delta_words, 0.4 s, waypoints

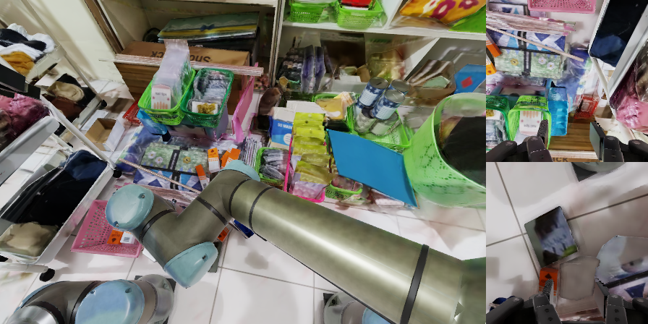R -161 623 131, 11 99 8, -87 6 48, 50. L -439 249 315, 3 88 47, -100 0 8, 49. Camera 757, -2 86 51, 100 2 0

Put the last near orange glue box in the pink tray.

R right 50 down 1 near 3 tipaway 3 cw 5 tipright 1 close 1 L right 0 tipaway 0 open 1
